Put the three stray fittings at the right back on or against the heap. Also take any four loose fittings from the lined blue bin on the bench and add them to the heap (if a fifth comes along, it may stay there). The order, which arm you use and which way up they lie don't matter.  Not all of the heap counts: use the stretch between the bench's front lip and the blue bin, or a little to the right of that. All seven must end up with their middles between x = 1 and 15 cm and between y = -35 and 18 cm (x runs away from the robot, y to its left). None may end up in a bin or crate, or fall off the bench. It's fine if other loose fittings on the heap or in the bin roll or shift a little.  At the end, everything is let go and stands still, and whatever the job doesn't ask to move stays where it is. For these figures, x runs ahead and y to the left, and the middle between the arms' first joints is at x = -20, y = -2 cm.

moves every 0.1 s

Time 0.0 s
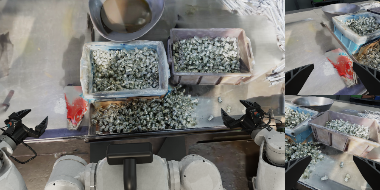C572 R595737313469558576592497539089e589705191 L389736308530558576592502462090e405739201

R502502502499501500500e503497502
R508506508496502499500e512487509
R515514516492503497500e524475520
R519523524488504496500e533468532
R517533529485505496500e536466544
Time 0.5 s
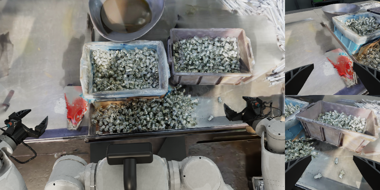C572 R602744321477568570594499533089e598696201 L389736308530558576592502462090e405739201

R513543530483505495500e536469554
R507552528481504495500e532476562
R500559523481503496500e526486565
R494562517482502496500e519496562
R490558508484502496500e512504553
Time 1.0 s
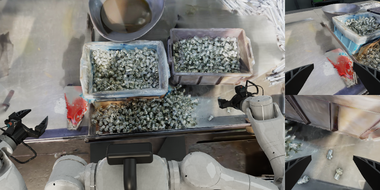C572 R604772332488588545597501525089e612687228 L389736308530558576592502462090e405739201

R489547503488501497500e507507540
R492530500492500499500e503506524
R497512500497500500500e501503510
R500502501
hold
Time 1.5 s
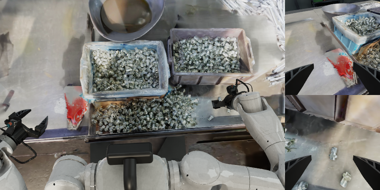C572 R602782332489592537597502524089e614689238 L389736308530558576592502462090e405739201

hold
hold
R500505503500500500460
R500510505500500500460
R499514505499500500464
R499514505499500500483
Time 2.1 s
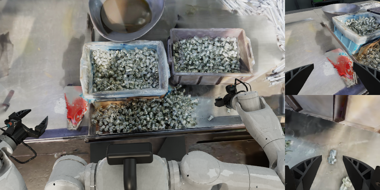C572 R602785335489592537597501524043e615690241 L389736308530558576592502462090e405739201

R499514505500500500494
R499514504
R498511502
R498508501
R500504500499500500461
